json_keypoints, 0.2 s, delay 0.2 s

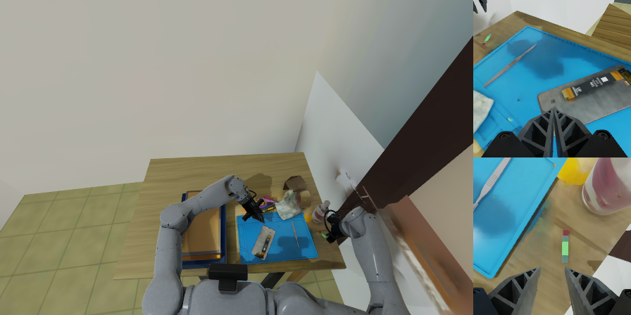R 311 -453 76, 16 14 -98, 64 -77 0, 22. L 370 -136 71, -43 -61 -67, -73 67 -13, 0. Camera -62 -45 1061, 66 5 -75, 4 -100 -3
{"right": {"points": [291.7, -469.0, 193.1, 297.6, -436.4, 75.9, 324.7, -468.9, 75.8]}, "left": {"points": [422.1, -62.8, 151.4, 363.0, -129.2, 70.1, 377.7, -142.5, 72.7]}}

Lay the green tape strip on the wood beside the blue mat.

{"right": {"points": [283.9, -467.1, 200.3, 290.2, -434.2, 83.1, 317.6, -467.3, 83.2]}, "left": {"points": [425.8, -57.2, 157.2, 367.2, -123.3, 75.4, 381.9, -136.6, 78.0]}}
